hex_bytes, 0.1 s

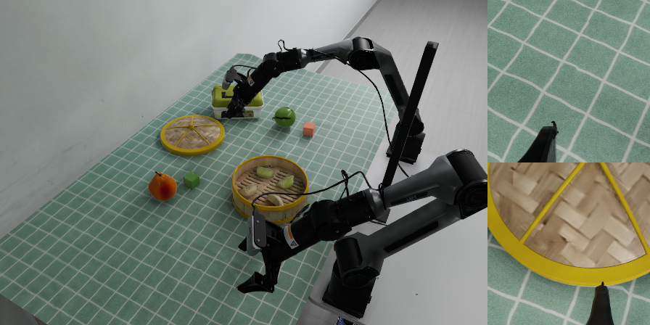R -42 739 1120, -58 81 9, 16 1 99, 44. L 6 737 513, -72 70 0, 1 0 100, 99. Camera 840, 0 65 76, 100 -1 0

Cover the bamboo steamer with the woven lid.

87C7DD87080A8517F392A800800800800800800004
